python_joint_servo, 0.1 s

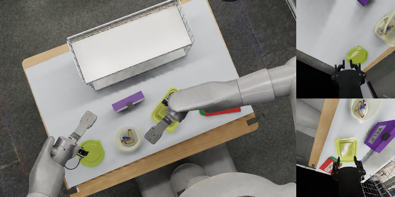R joints 63 21 -101 -96 -7 48 63, 304 -22 114, 0 1 -100, 87 50 0, 58. L joints -57 62 103 -88 -47 45 -18, 310 360 48, 0 0 -100, -78 -62 0, 21. Camera 285 88 1378, 7 -3 -100, -38 -92 0
right.servo_j([1.100, 0.362, -1.769, -1.673, -0.125, 0.841, 1.095])
right.gripper.move(0.058)
left.servo_j([-0.988, 1.091, 1.796, -1.543, -0.819, 0.780, -0.316])
left.gripper.move(0.021)

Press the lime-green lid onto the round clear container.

left.servo_j([-0.957, 1.051, 1.804, -1.487, -0.818, 0.742, -0.305])
left.gripper.move(0.020)
